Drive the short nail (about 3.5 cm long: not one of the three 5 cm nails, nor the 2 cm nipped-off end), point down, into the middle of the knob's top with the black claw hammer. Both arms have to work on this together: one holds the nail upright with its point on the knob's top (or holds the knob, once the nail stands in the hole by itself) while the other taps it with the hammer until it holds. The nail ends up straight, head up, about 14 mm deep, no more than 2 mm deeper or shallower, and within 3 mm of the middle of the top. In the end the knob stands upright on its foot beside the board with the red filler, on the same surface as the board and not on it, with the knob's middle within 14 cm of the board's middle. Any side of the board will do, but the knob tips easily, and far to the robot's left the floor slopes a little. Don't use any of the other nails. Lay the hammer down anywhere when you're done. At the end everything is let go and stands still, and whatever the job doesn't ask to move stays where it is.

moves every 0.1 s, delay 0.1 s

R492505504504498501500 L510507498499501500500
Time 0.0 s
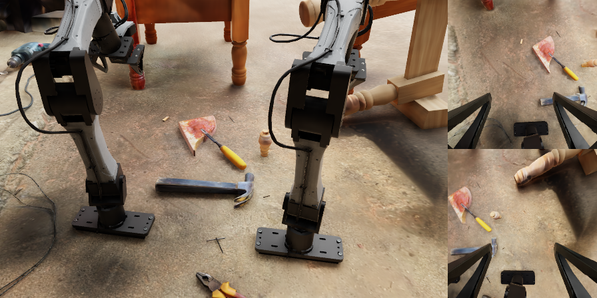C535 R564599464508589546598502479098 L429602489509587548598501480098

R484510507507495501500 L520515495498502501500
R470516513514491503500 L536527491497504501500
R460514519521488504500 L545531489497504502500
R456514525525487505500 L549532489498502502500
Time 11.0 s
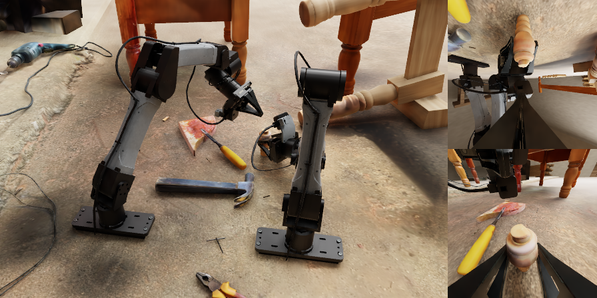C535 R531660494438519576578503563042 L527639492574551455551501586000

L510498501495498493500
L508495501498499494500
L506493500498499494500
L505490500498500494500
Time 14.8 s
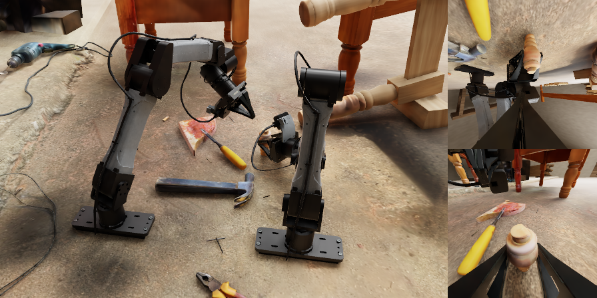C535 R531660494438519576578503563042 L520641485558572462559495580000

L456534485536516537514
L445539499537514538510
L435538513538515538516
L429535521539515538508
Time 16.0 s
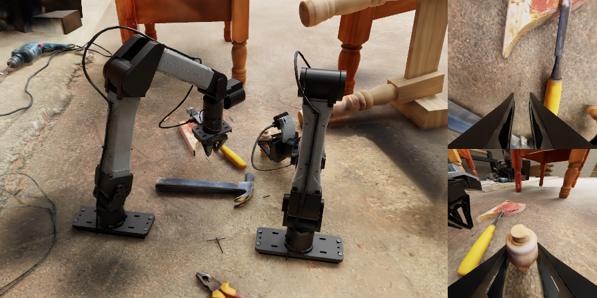C535 R531660494438519576578503563042 L487668484492598517583497555025

L493512503501502506500
L492512501500502506500
L491512500500502506500
L491512500500502506500
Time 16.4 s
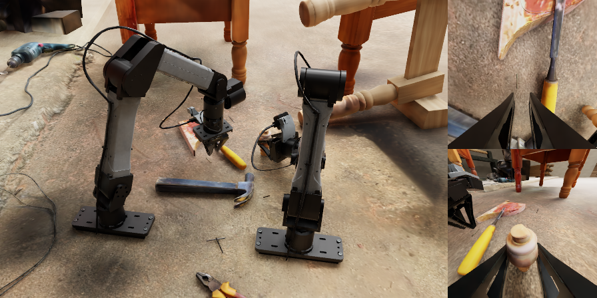C535 R531660494438519576578503563042 L487668485492598518583497555025

L492510500500502506500
L495506500500501504500
L498502501
hold
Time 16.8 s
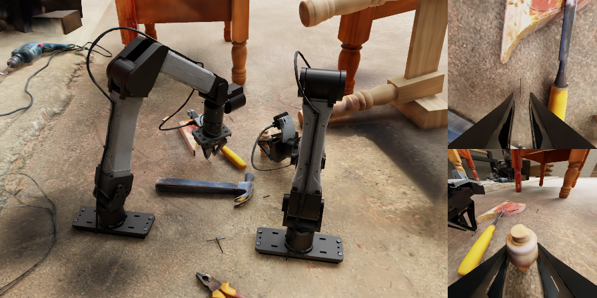C535 R531660494438519576578503563042 L485671485487597518584501554025

hold
hold
hold
L500502499505501503495
L500505498511501506495
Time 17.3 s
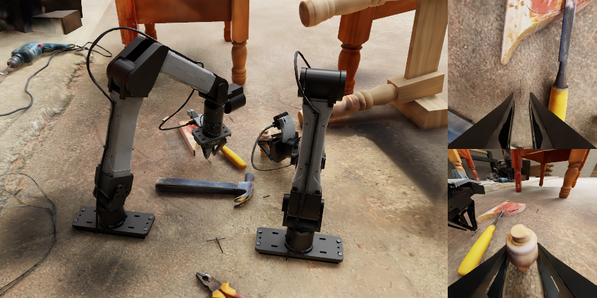C535 R531660494438519576578503563042 L485671485486597519584501554023

L500509498515501508491
L500509501518500508494
L500507506515498505500
L500507508510496502500
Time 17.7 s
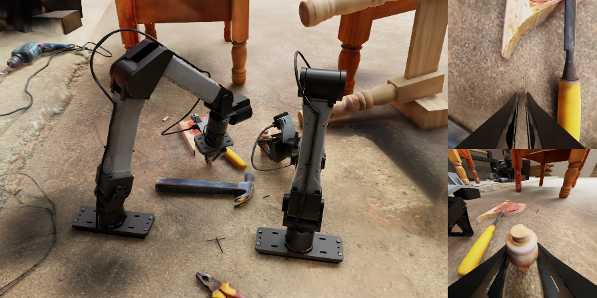C535 R531660494438519576578503563042 L485675483478592532587503550015

L500505508506496500500
L500504506504497499500
L499503504503498499500
L499503503502498499500
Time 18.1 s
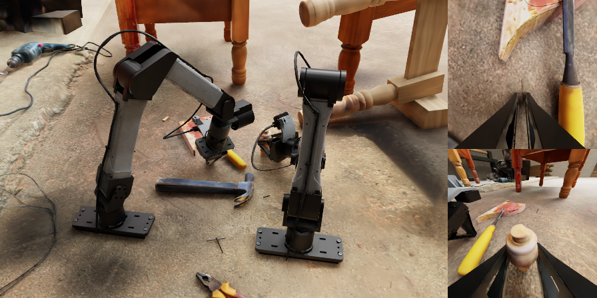C535 R531660494438519576578503563042 L485676485477591535586501551015

L499503502
L499503501
L499503501501498499493
L499503501501498499493
